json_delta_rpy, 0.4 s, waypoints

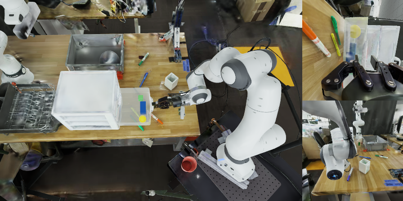R 495 156 120, 48 86 -15, 8 13 99, 38. Camera 114 499 1229, 34 -28 -90, -62 -78 1

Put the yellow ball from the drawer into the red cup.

{"arm": {"position": {"x": -10.4, "y": -41.1, "z": 13.9}, "rotation": {"roll": 1.1, "pitch": 7.4, "yaw": 8.2}}}
